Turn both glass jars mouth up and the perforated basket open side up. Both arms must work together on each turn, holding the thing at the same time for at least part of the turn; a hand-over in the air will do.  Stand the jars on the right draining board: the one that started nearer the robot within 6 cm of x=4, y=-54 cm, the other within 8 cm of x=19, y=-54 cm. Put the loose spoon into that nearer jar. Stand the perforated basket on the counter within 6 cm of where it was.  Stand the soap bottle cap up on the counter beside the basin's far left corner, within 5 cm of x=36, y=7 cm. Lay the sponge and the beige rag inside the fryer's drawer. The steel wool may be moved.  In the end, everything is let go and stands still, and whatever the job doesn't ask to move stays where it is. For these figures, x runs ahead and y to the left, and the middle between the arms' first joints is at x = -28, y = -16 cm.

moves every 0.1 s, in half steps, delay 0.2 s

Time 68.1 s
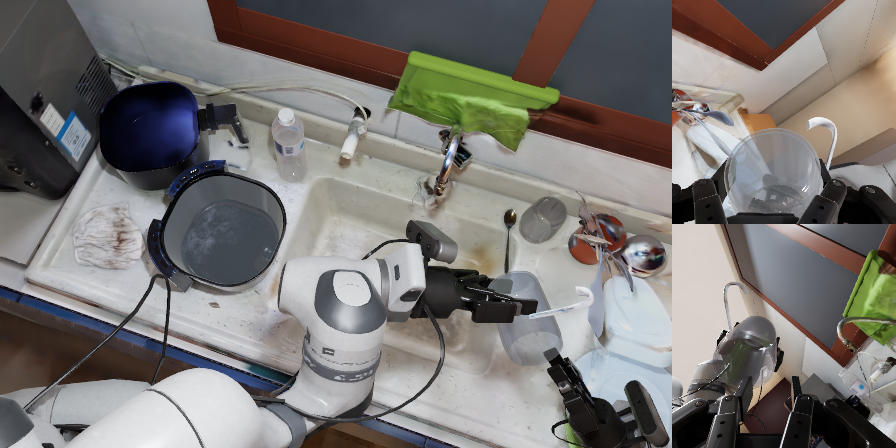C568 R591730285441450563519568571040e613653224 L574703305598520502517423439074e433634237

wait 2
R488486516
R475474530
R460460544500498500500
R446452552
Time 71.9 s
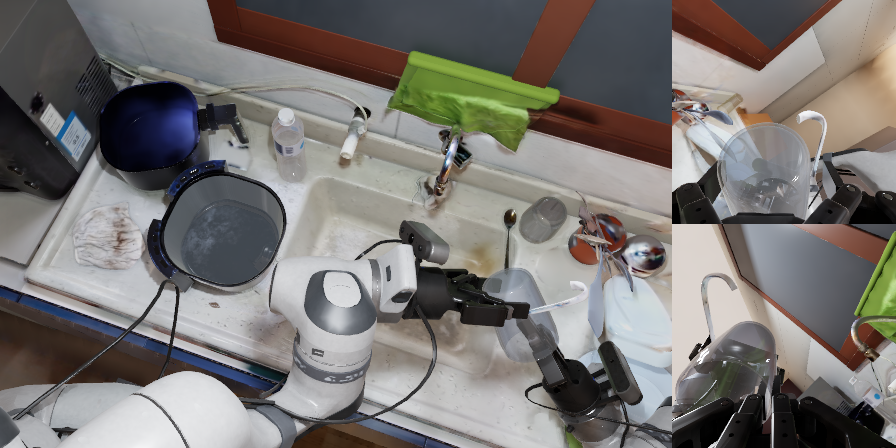C568 R578719299440450562516569571007e600644229 L570702304598519501516423438088e429634234

R526534474445498482494 L422500510528490525500
R519526465443496483494 L444510514535486530500
R510524462443496481494 L460522522539480535500
R508524460443496481494 L472530525541480536500
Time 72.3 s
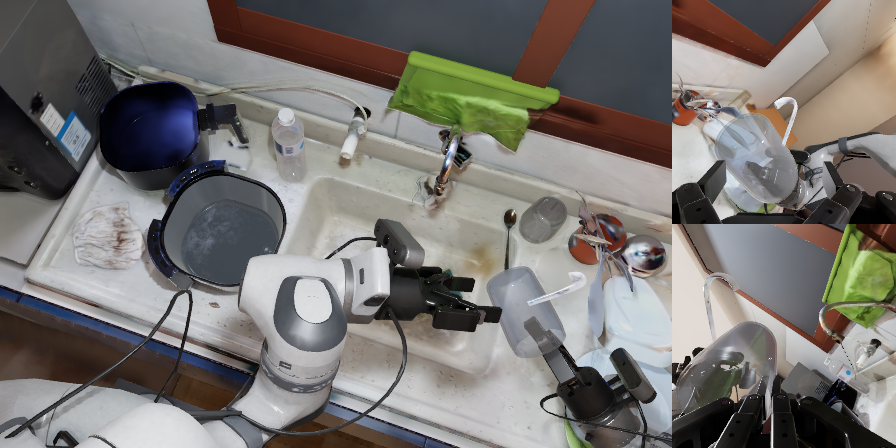C568 R583726299437467570519581555007e595640226 L560701303596526503521431431088e424637225

R506526461441496481494 L484532532542480538500
R506526461441496483494 L493532541543480536500
R506528461441496483494 L505542561543480534500
R508530460441498483494 L513550575542480532500
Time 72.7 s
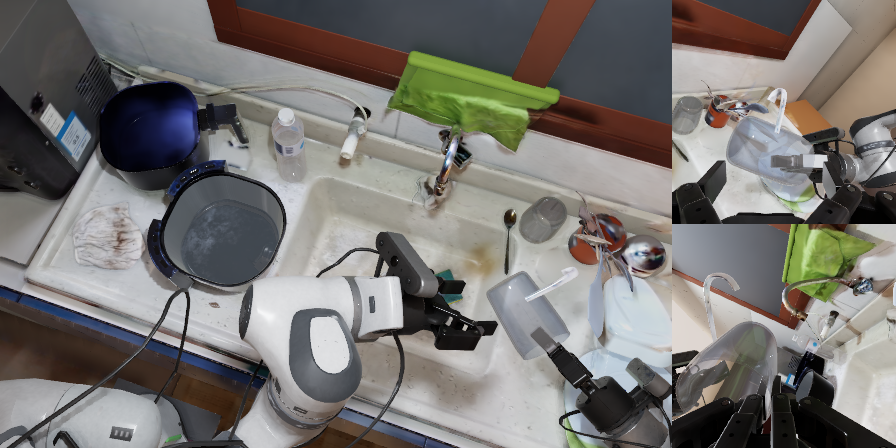C568 R587732297433493574525592532007e583633222 L559706302590540514534451419088e425642216

R508534460441498483494 L520558588539484528500
R506536461441498483494 L525560597536486523500
R506536461441498481494 L526558601532490518500e613564489
R506538463443498481494 L525556605529490515500
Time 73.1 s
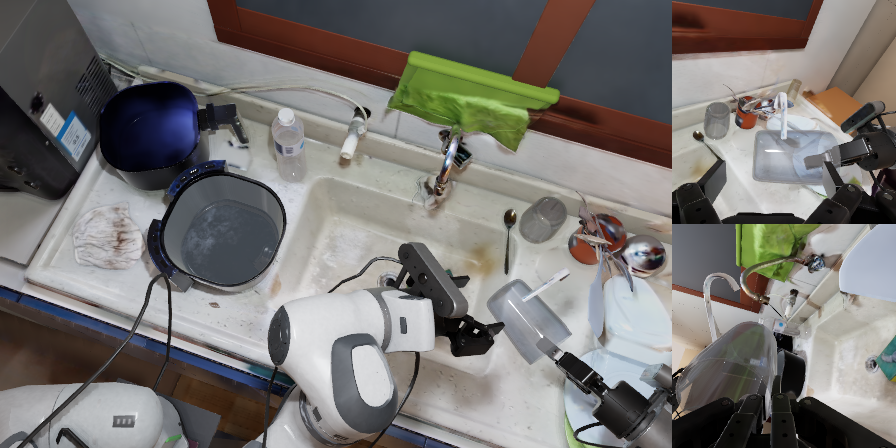C568 R590737294432518571531595505007e571630218 L563714306583549525543473414088e434647213

R508536462443500481494 L527556603524492510500
R510536462442500479494 L531556597521494507500
R512538461442502479494 L533558597518498505500
R514538461442504477494 L534558599516498504500
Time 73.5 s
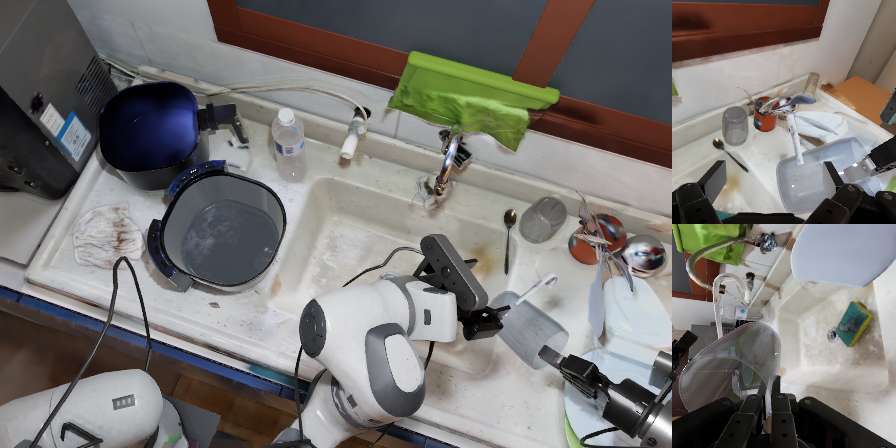C568 R592743291433542561539590480006e562628216 L569723316579552532544486412088e448654214

R516536460444506476494 L532560601514498504500
R515536458443506474494 L532560601513498503500e597592519
R517536458445508474494 L534560600513498503500e594596524
R519536455444508472494 L534560600513498503500
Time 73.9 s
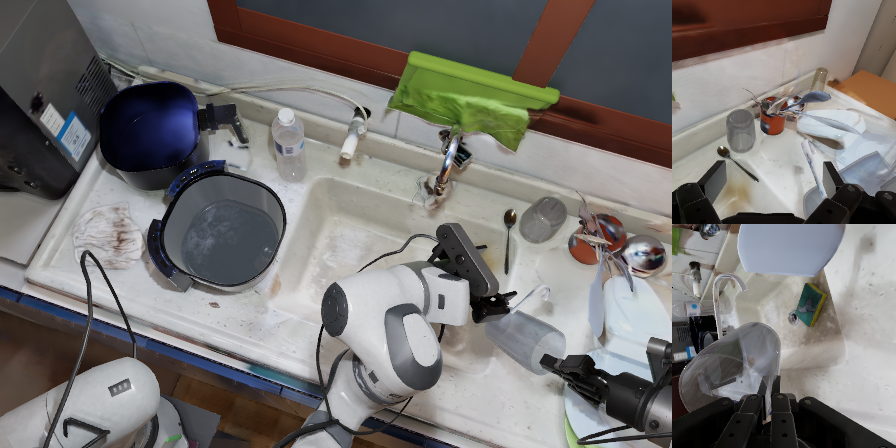C568 R595749289438564546547577456006e555628216 L575732325579552532542491410088e460662216

R518536453446510470494 L534564600513498503500
R518536453448512469494 L536564598513500503500
R518534451449512467494 L536564598513498503500
R519534451449514465494 L536564598511498503500
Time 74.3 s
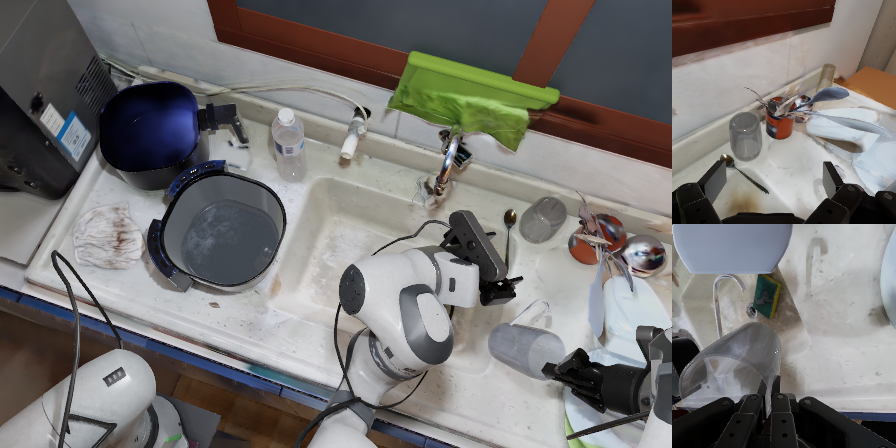C568 R597754286448580529553557437006e550628216 L582741334580551532540495408088e471672221

R519534449450514462494 L538566597509498504500
R521532448450514462494 L539566595509498502500
R523536448452514464494 L541566594507496502500e557598563
R525538449455512465494 L540566593506496500500e551596565
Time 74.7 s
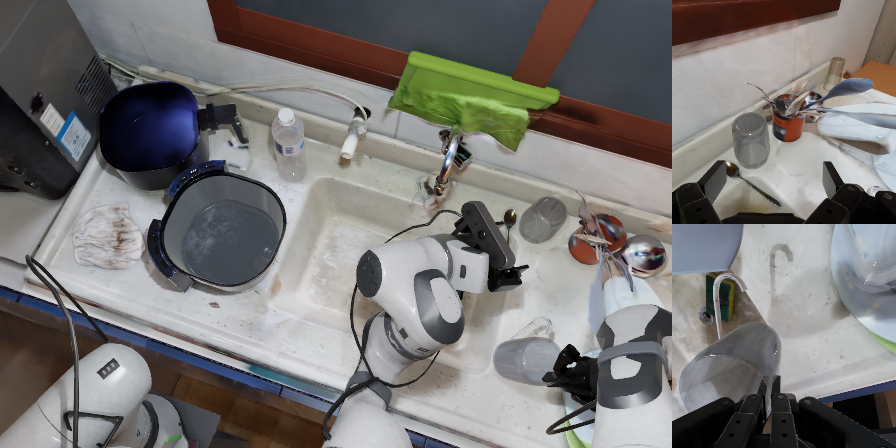C568 R598759283462592509556531423006e545628217 L589750342580551532538498408088e480682227

R525530456468510474494 L527550575504496501500
R523536462478508481494 L522548571504494501500
R522542467486506487494 L518540565502492499500
R522548469492504492494 L518536564500492500500
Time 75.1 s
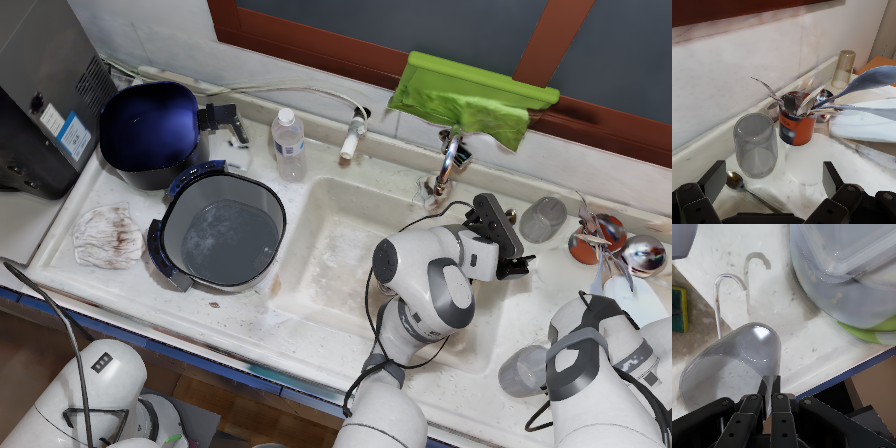C568 R599763280475597492555507417006e543629219 L595758350580551532537501407088e486692235

R519546472492504494494 L511530561500492500500
R516540475495502495494 L507526560500490500500
R516532477495502495494 L502522560502490499500
R515526479495500497494 L499520556502490499500
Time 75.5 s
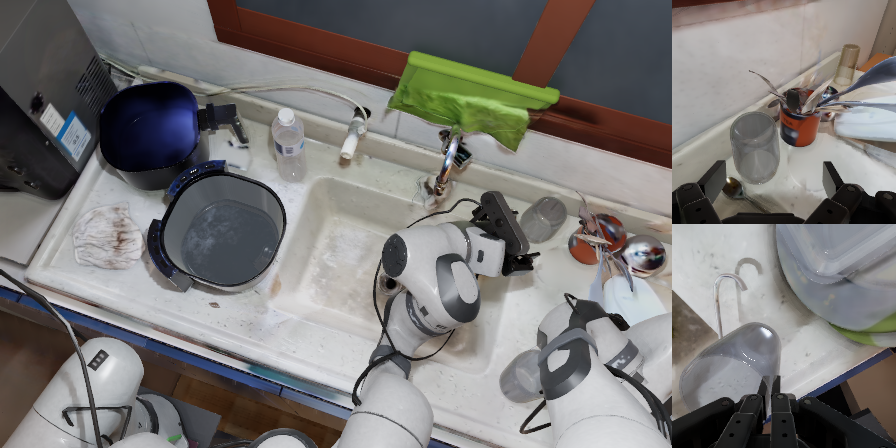C568 R600769278478597489554503416006e545629221 L600763353580551531535501406088e488697239

R517522479495500495494 L497518555502488499500
R517522479 L494518554502488499500
R515520479 L494516554502488499500e508514537
R515520479 L494516554502488499500e508510537
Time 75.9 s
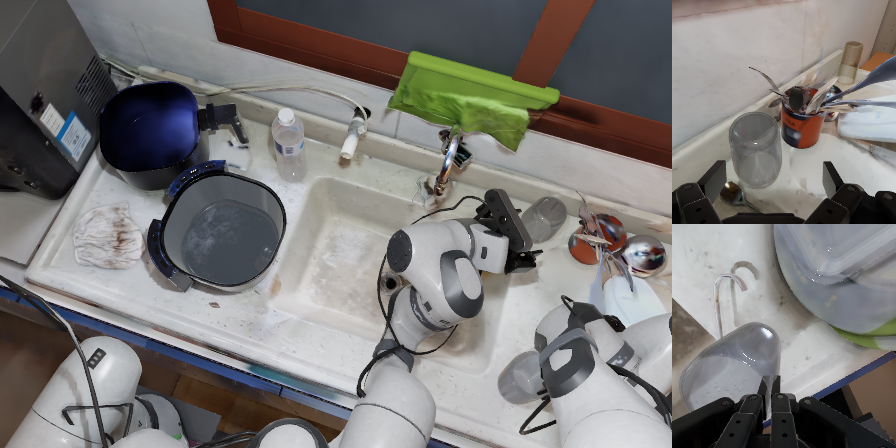C568 R600771278478597489554503416006e549628222 L602766355581551530535501406088e489700242

R515516479 L491510550502488499500
R514516477 L486504547502490499500
R514516477 L484500546502490499500
R514516477 L481500543502490499500
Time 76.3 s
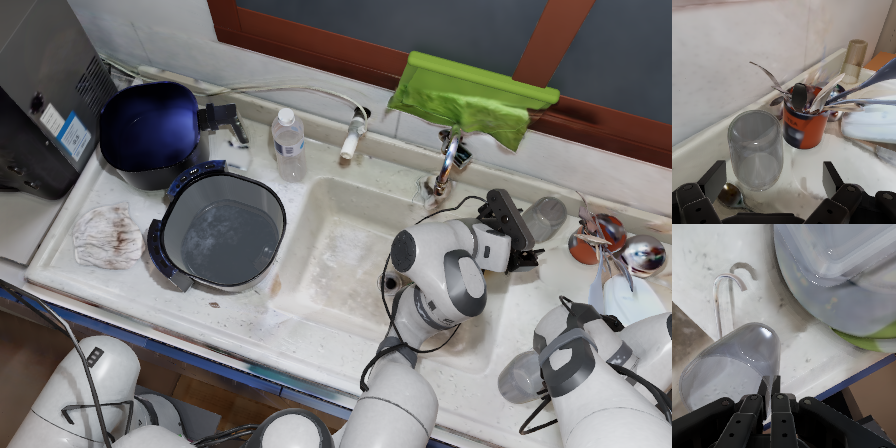C568 R600772278478597489554502416006e550628222 L604768356581551531536500407088e490701245

R512516478 L479500543502490501500
R512516478 L478500541502490501500
R511514478 L483500536502492499500
R505514482 L490500524
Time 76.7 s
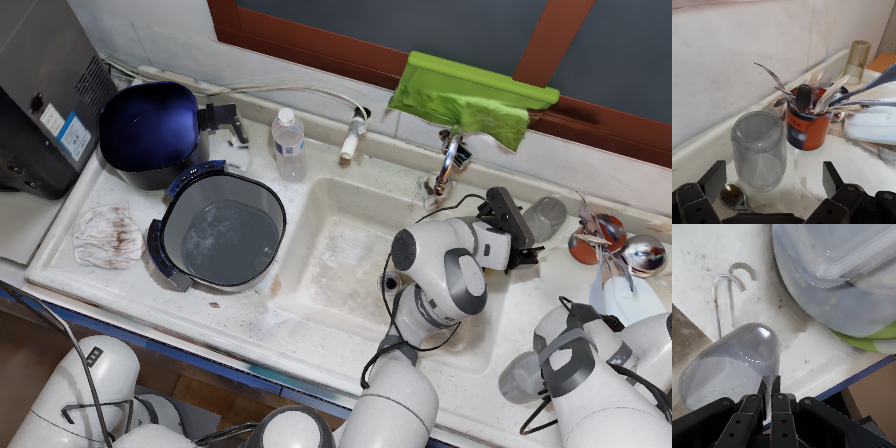C568 R601772278479597488554502416006e550628223 L603768358580550532537501407088e490701246

R500512485 L495500512
R497510488
R497510488 L501500496
R497510488 L501500496
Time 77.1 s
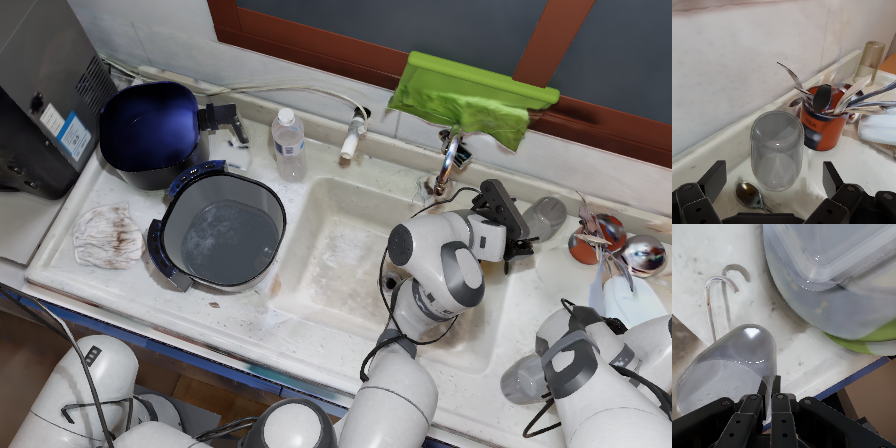C568 R602773277480597488554501416007e550628223 L601768362579550535540501408088e491702248

R497510488 L501500496
R495510489
R495510489
R495510489
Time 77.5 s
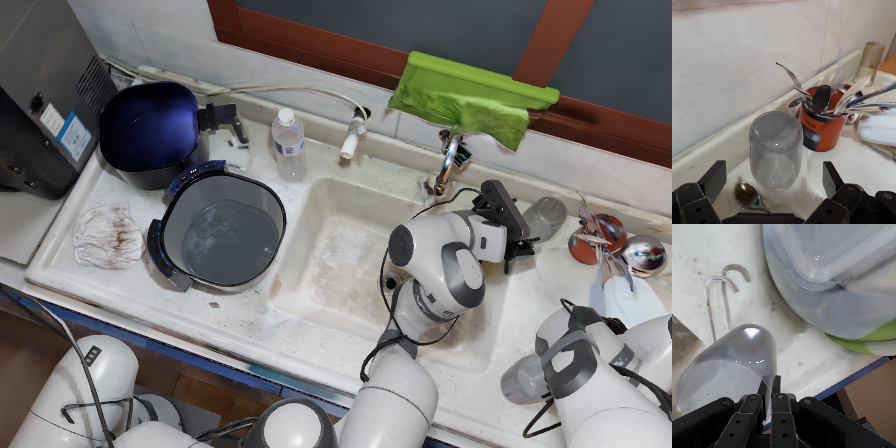C568 R602773277480597488554500416007e550628223 L602768362579550535540501408088e491702248

R495510489
R495510489
R495510489
R495510489
R498504494500500500526 L516512512
R500500500500500500526 L536524523
R500500500500500500525 L557538532
R501494504500500500515 L574548542
R502462501500500500505 L579554544e507566614
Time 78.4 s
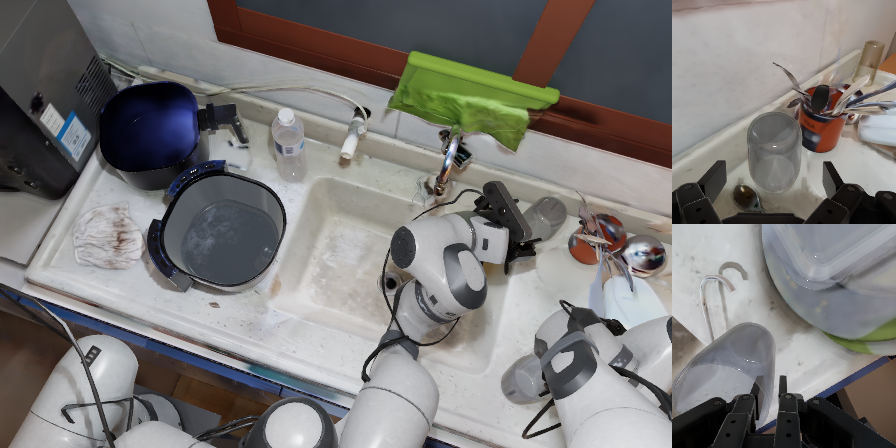C568 R602774277480597487554500416022e551628223 L604769362579550535539502408088e491703249

R502430499 L581556544e500570627
R497402505512494505508 L572544536
R494378514522488511508 L564528530
R487388520526486511506 L549516519
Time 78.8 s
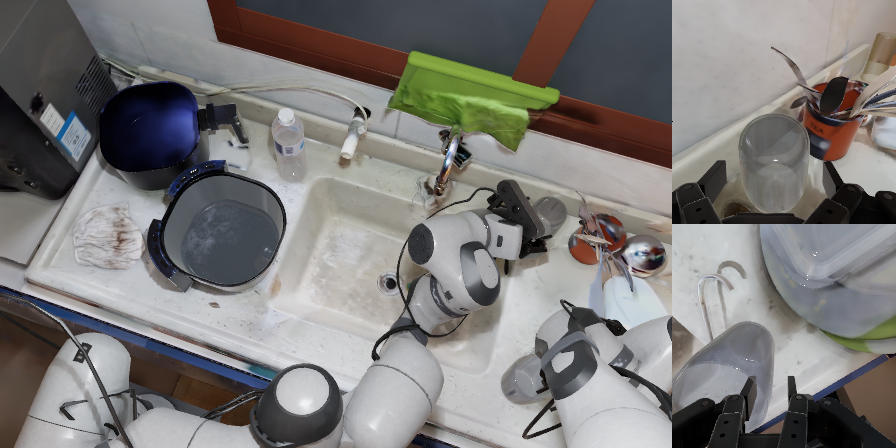C568 R602772276479597487553500415034e549628222 L612776367579550535540503408088e492711261

R480398531535482515500 L534510511
R472410539543476519500 L524506504e494506545
R467416547550472523500 L517502501e496496537
R467418551553470527500 L515496502
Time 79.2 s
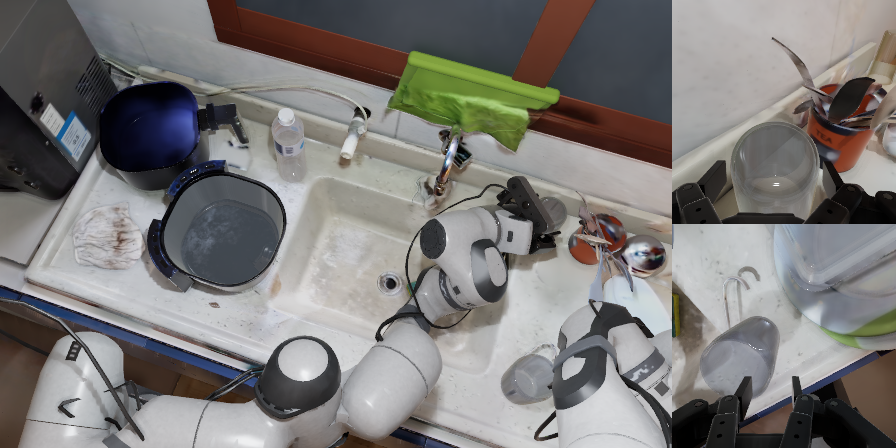C568 R603760277477597495557509419041e541629217 L617779370579550535540502408088e491717270

R468418555555470526500 L514484504
R469416559558470527500 L512480505
R469414561559470525500 L509482504498500499460
R469412561559470525500 L505490503498500499460
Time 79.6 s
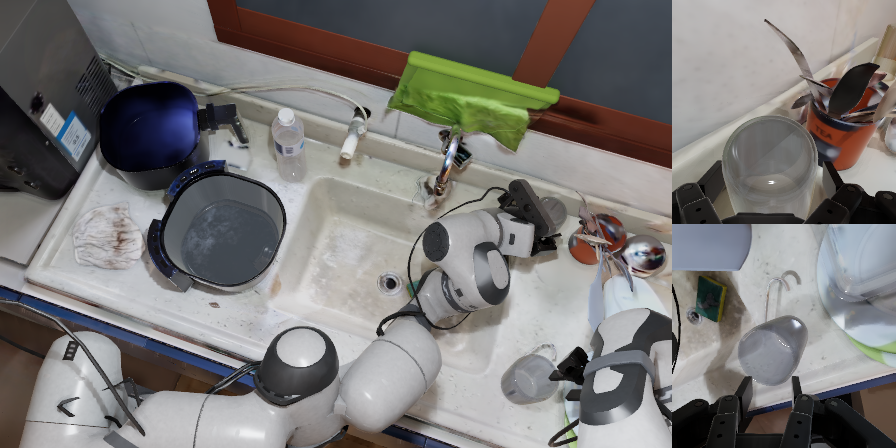C568 R601753281467594511564531430041e539629212 L619781370579550536540502408088e491717273

R469414561562470522500 L502500499498500501460e498486515
R472416562564470521500 L499508498498500501460e499488513
R473420559566472519500 L489490489496498499460
R477424558565474517500 L478472479493496496460
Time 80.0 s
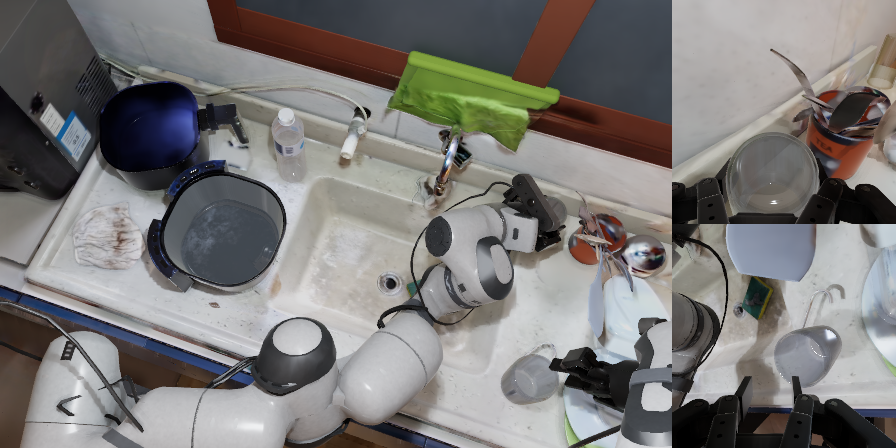C568 R599746285456585528567552448041e541629210 L620778371579550535540501408070e490715275

R478426556566476515500 L466468462483490490460
R480428555568476512500 L460466447473482485490
R482430553569478510500 L446456434470482481490
R483432550571480509500 L434448429470484483490
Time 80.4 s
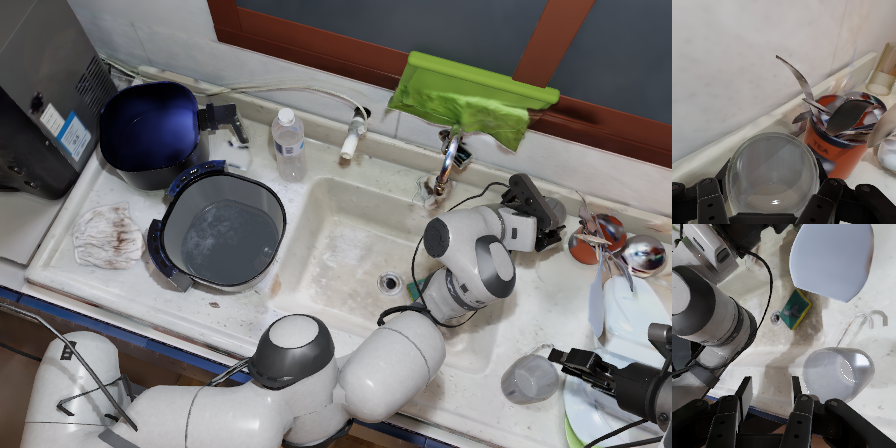C568 R597740289447573543567567470041e544628208 L619776369580549535543495410070e491710273

R487440543558486507500 L439454446478490489490
R489444541555488505500 L432446450481494491490
R488444539557490503500 L427438454482496488490
R486444537552490502500 L430442464487498489490e474400437
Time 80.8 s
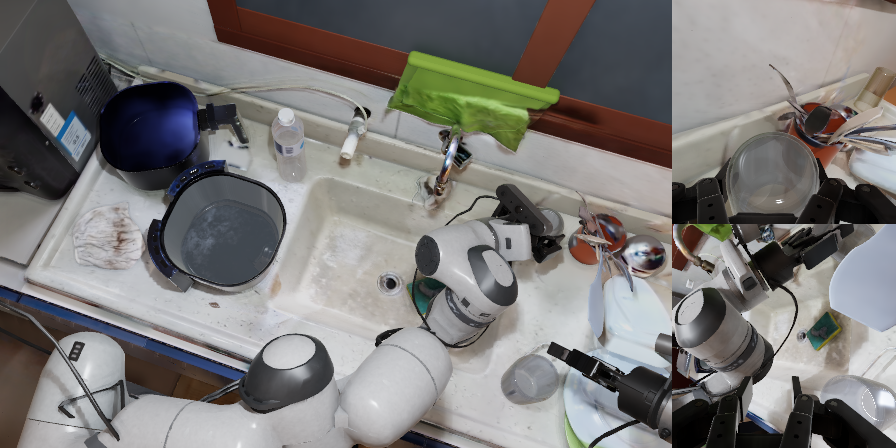C568 R595736292441559555566574491041e549628208 L614771361580548536549481415070e491698264

R487446535554492501500 L425434461487498489490e467398434
R487446535558492500500 L422426458489498489490
R488448532556494501500 L425430463489496489490
R490450532558496500500 L423424461488496487490
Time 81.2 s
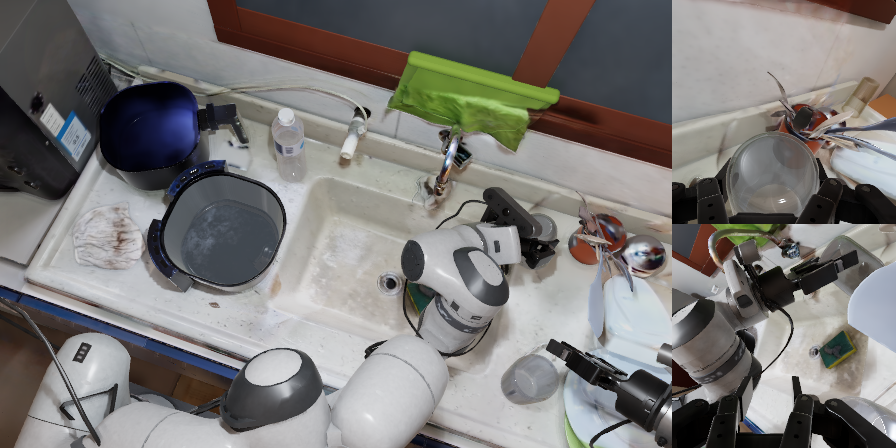C568 R594735293438548562565575507041e553628209 L607764355581547534550473418070e488686257

R492450531560498500500 L421420462488496487490
R494450531556498499500 L425424469490496486490
R495450528557500496500 L422420468487496485490
R498450530561500495500 L421418464487496485490
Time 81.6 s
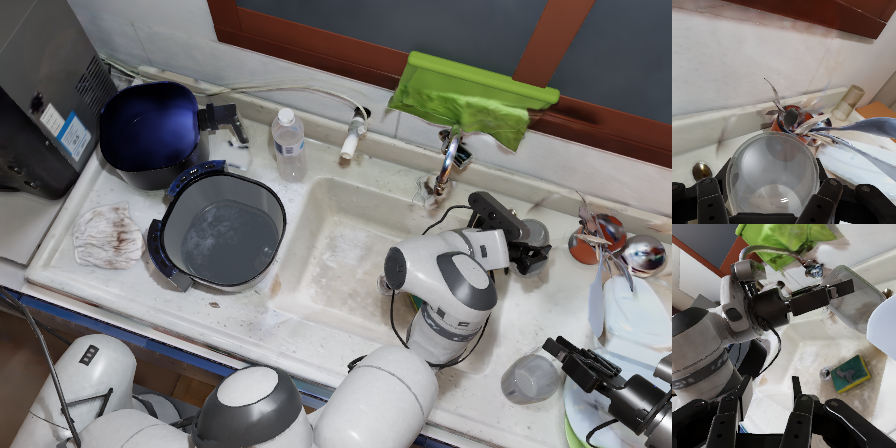C568 R592734294436535569564573523041e558628211 L600756349582546533551467420070e483675250

R499450527557500496500 L426424467487496485490e437418462
R501452527559502496500 L424422465487496483490e429416462
R504452528559502496500 L421420462484496482490
R506452528557504496500 L426428467485496483490
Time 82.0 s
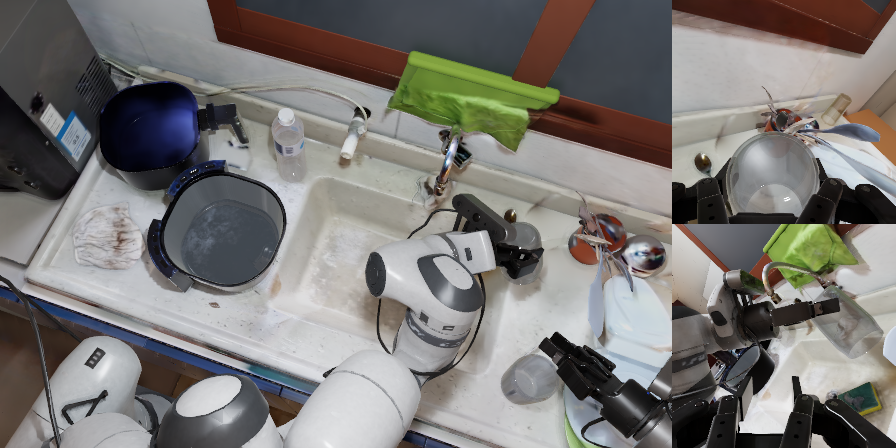C568 R591733295435521573564567537041e565628214 L593747343583545533551461423070e476663246

R509454526557504496500 L426424465481496483490
R512454528559504494500 L423420463478496481490
R516454529557504495500 L427426469480496481490e410420496
R520454528557504495500 L426424465476496480490e398416506
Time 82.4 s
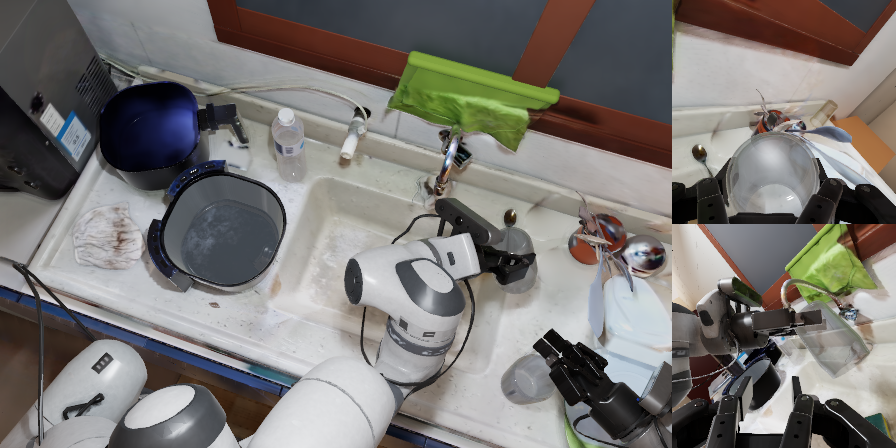C568 R588732295435506576563560549041e573630218 L585738337585543531550454427070e467654243

R522456527559506494500 L424426459471496479490
R526456526556506493500 L432434459469496478490
R526460526552506494500 L437438460462496475490
R527460523546506493500 L445446466458496476490
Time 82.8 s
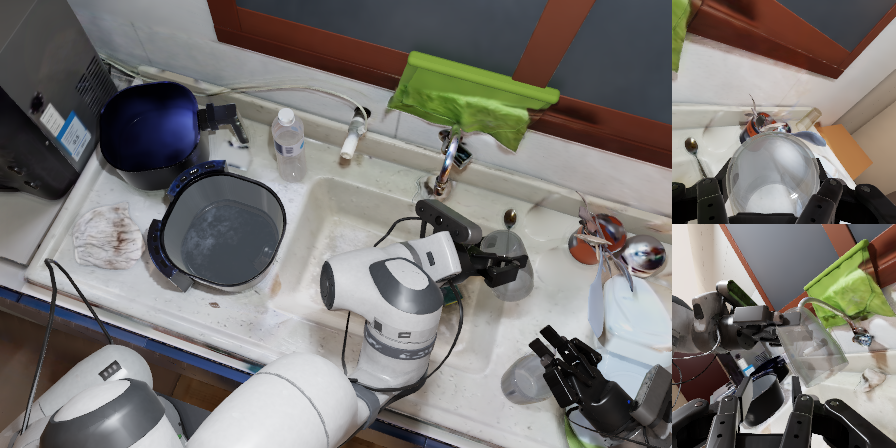C568 R587731295435491575563549560041e582633223 L578727331587539529547444432070e456644243

R527460523540506493500 L451456472459496478490e398442574
R527460523533506493500 L457466479459496480490e408452578
R525458524527508492500 L462476482462498484490
R525456524523508494500 L468486484465498487490
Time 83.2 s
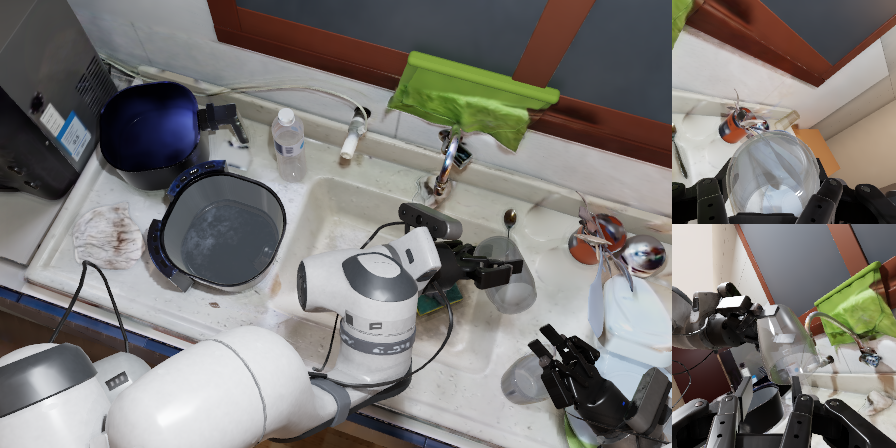C568 R587731295435481574563541566041e589637227 L574718325591534523541430442070e442635250

R525456522521508494500 L473492487470498488490e453482538
R525456522521506494500 L479498491474498491490e473490514
R519464517515504494500 L481498493477498492490
R511478511509502495500 L483492492479498491490
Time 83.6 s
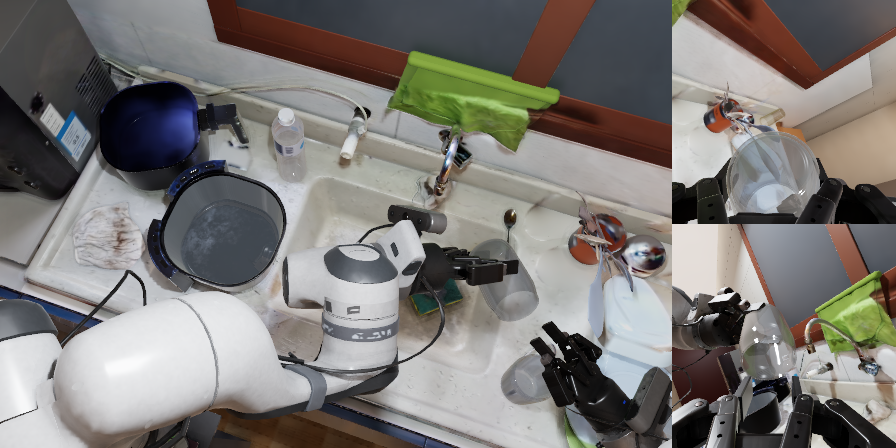C568 R588730297436478573564537567041e591638229 L571714322593531519536420452070e433631258

R504488505 L485486492480498489490
R500494500 L486486496485498490490
L486486502490496493490
L485488506494496493490
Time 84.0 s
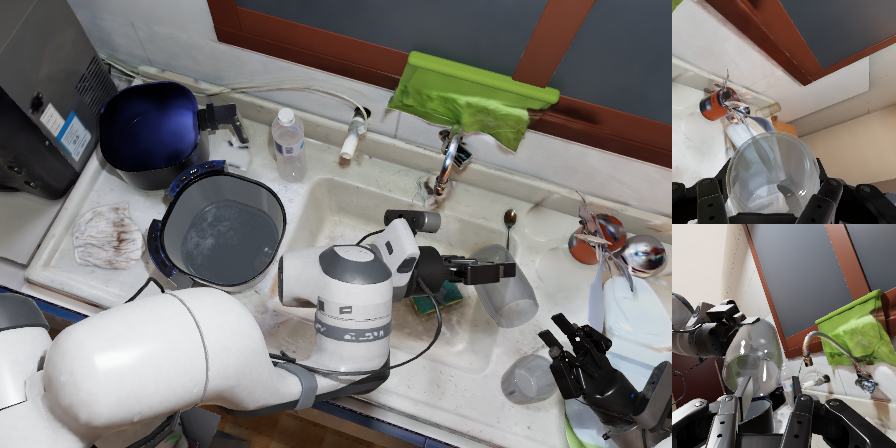C568 R590726299436475573566531569041e591638229 L570714320594530515534415460070e431630258

L488488508496496495490
L488490508498496494490
R496498499 L488490510498496494490
R496498499 L488492510
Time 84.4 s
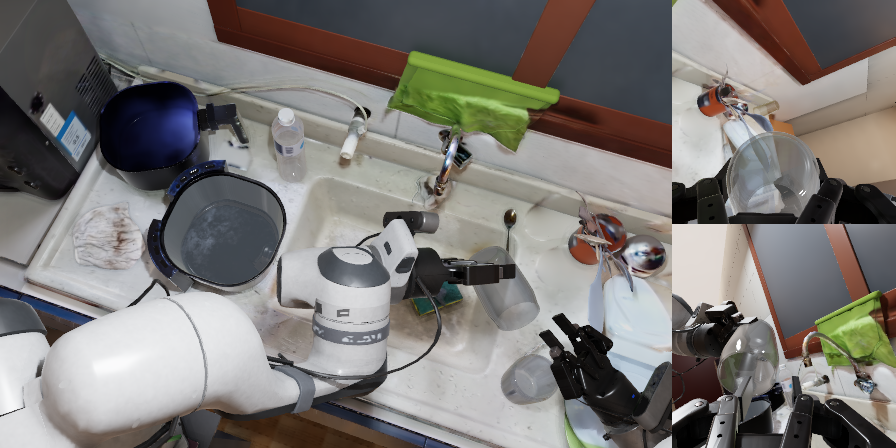C568 R591726299436475573566531568041e591638229 L570714319594530515533413463070e431630257

R496498499 L490492507
R496498499 L495494504
R498500499
hold
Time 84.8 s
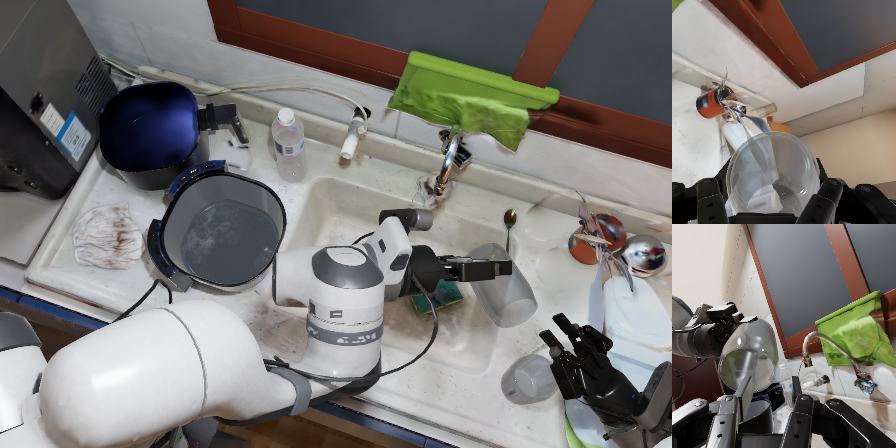C568 R590726299436475573566531568040e591638229 L568713320595528515532412464070e431630254

hold
hold
hold
hold
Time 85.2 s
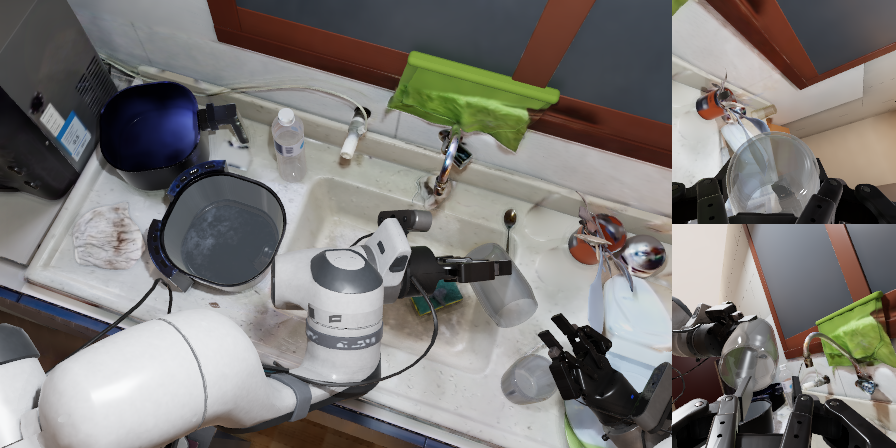C568 R590726298436475573566531568040e590638229 L568712320595528516532413463070e431631252

hold
hold
hold
hold
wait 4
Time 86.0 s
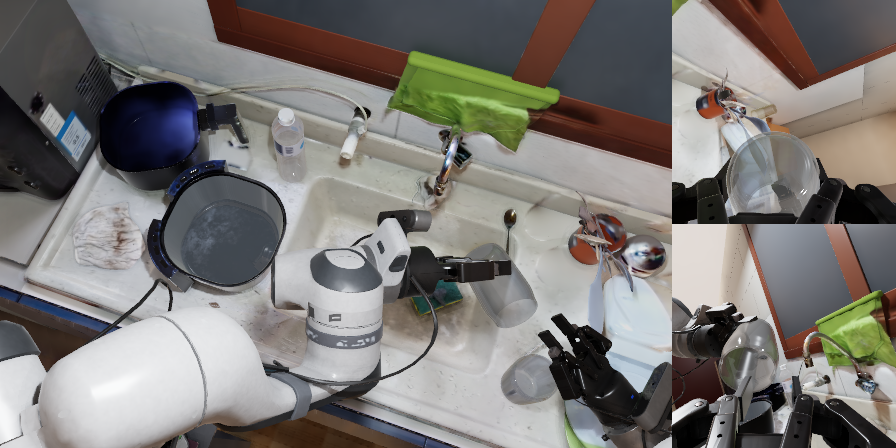C568 R590726298436475573566532568040e590638229 L568712320595528516532412464070e431631253

hold
hold
hold
hold
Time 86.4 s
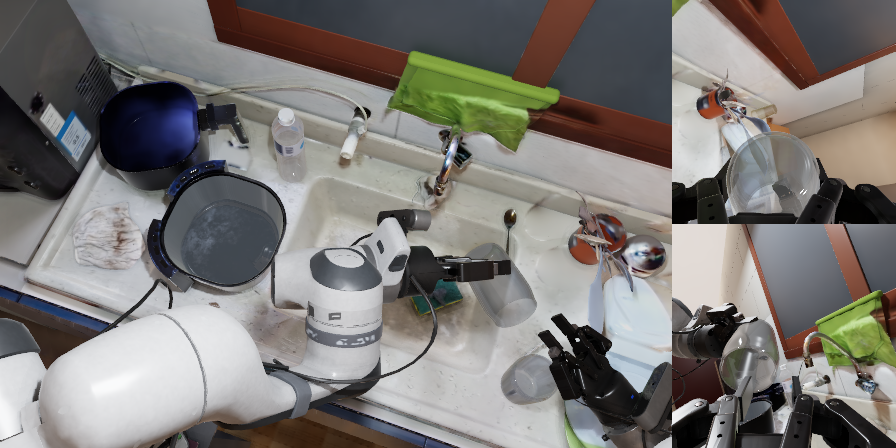C568 R590726298436475573566532568040e590638229 L568713320595528516532412464070e431631253

hold
hold
hold
hold
hold
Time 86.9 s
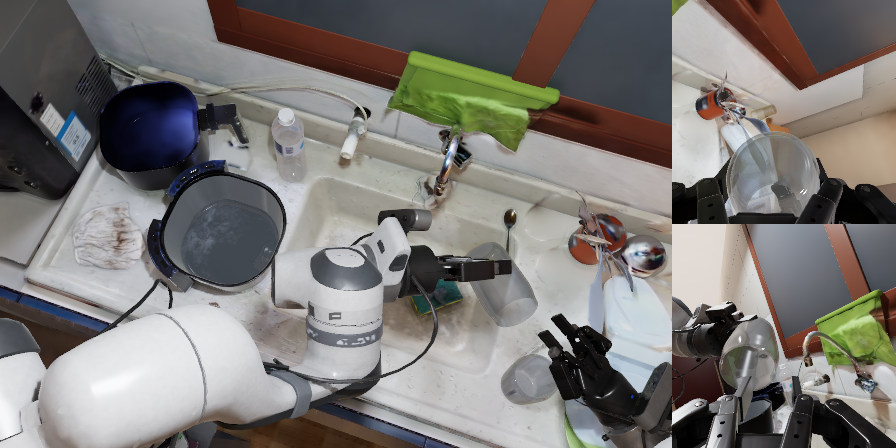C568 R590726298436476573566532568040e590638229 L568712320595527516531412464070e431631253

hold
R483494515502498501500
R467488530
R449482549502496501500
R436478560
R430478563
R431478559
R443480547
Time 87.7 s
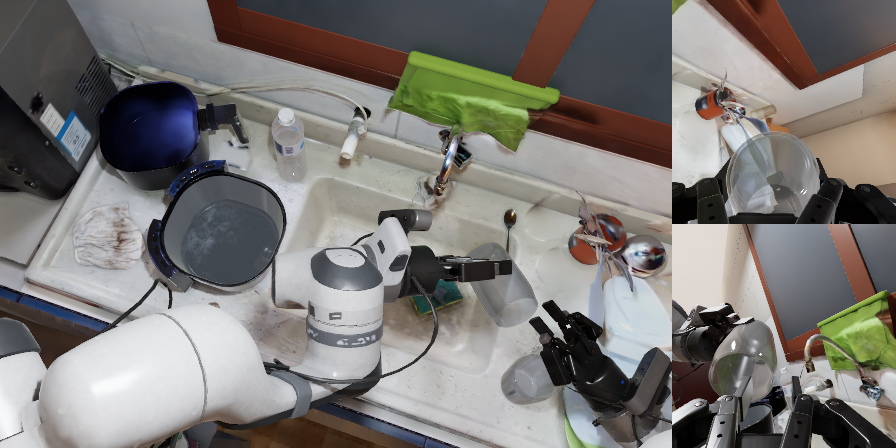C568 R585724305436474572565531569040e588637230 L568712320595527516531412464070e431631253

R453482538
R469490521
R480494512
R488498503
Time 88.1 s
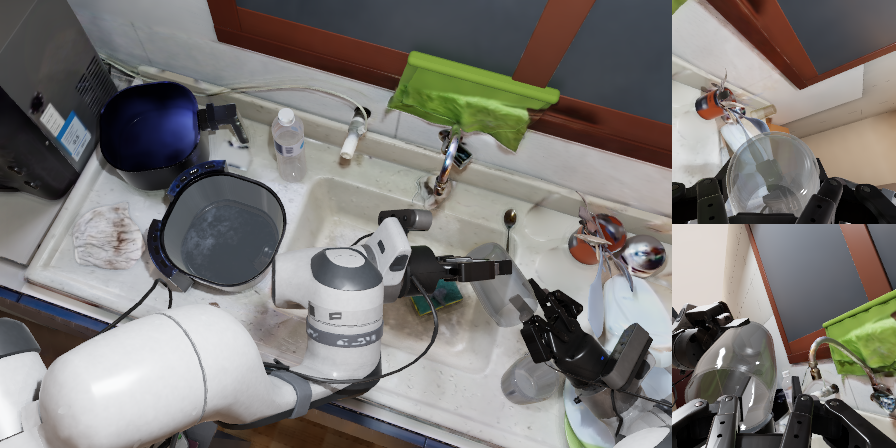C568 R578721312435474571564531570040e583635231 L568712320595527516531412464070e431631253

R490500503
R490502503501500502460
R490502503501500502460
R490502503501500502463
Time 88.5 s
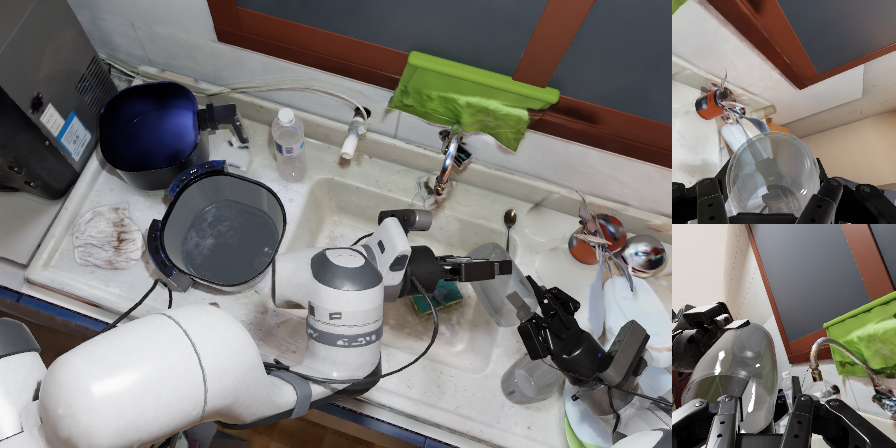C568 R577721313435474571564531570039e581634230 L568712320595527516531412464070e431631253

R493500504500500500474
R495500504502500499484
R496500501502500499492
R496500499502500499492
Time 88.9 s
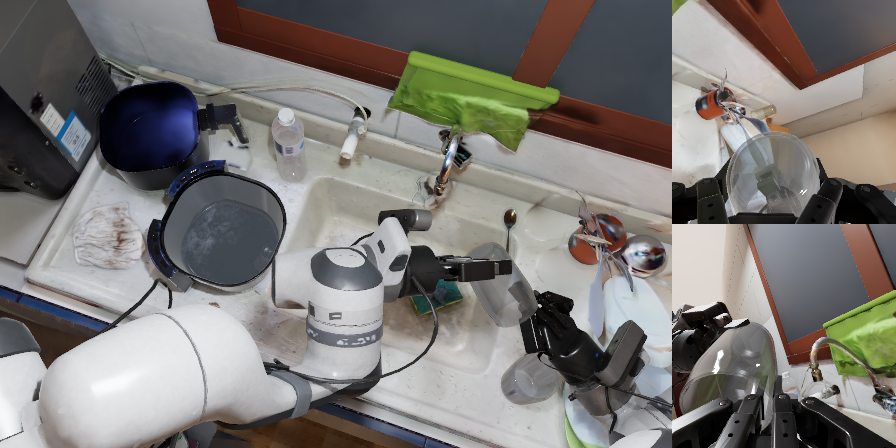C568 R576721313435474572564532569009e581634230 L568712321595527516531412464070e431631253

R496500499502500499492
hold
hold
hold
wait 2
